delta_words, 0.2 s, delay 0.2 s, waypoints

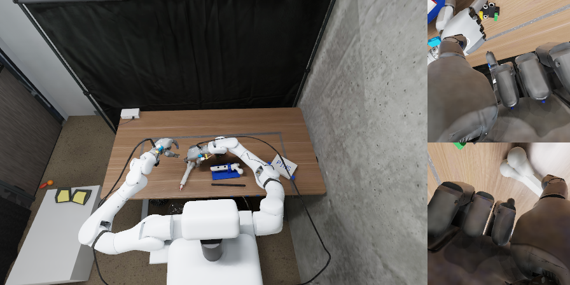R -153 1301 677, -5 100 7, 90 7 -42, 51, tips -67 -133 234, -65 -197 235, -30 -144 134, -9 -147 131, 10 -154 122. L -220 1098 647, 33 94 6, -21 1 98, 36, tips -62 146 224, -63 194 226, -30 153 127, -9 155 123, 10 161 115. Camera 1392, -1 84 54, 100 1 0

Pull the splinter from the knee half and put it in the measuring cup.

R left 15 down 1 near 9 tipaway 2 ccw 3 tipright 4 close 1i500499500 L right 2 up 1 tipaway 0 close 1
